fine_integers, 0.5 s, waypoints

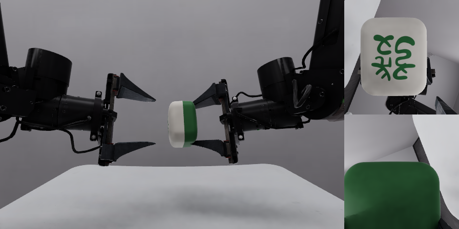R 348 -44 167, 38 91 -17, -37 -2 -93, 77. L 309 44 180, 40 -91 -14, 35 2 94, 87. Camera -39 -6 203, 100 1 -3, 1 -100 -1
34785,-4426,16718,-16208,6253,-345,7749,30931,4374,17959,15881,6260,592,8672

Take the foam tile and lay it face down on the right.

34788,-11376,13411,-21686,3846,-2386,7232,30742,4701,18040,15880,6209,621,8779
